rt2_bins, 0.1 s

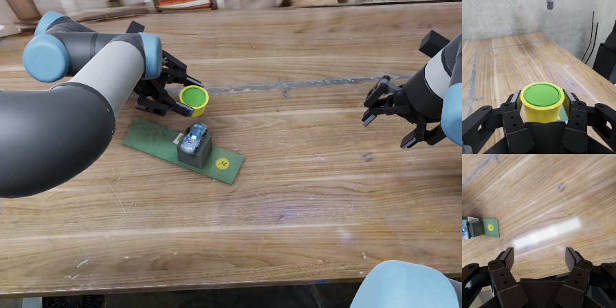R 452 -233 240, 15 31 -94, -43 -84 -34, 67. L 614 97 157, -31 -88 -36, -94 34 -1, 52. Camera -104 66 1009, 56 -4 -82, -7 -100 0

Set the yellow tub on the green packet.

0 123 122 130 128 128 128 54 130 139 112 123 130 131 220
